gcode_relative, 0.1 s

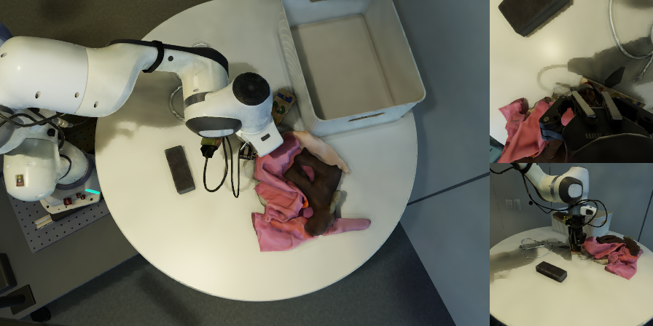R 476 -192 44, 1 0 -100, 63 78 1, 45. Camera 311 -468 1056, 12 22 -97, 89 -46 0

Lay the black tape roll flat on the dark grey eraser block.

G91 G1 X-11.7 Y1.8 Z8.0 A0.0 B0.0 C0.0 S4.8
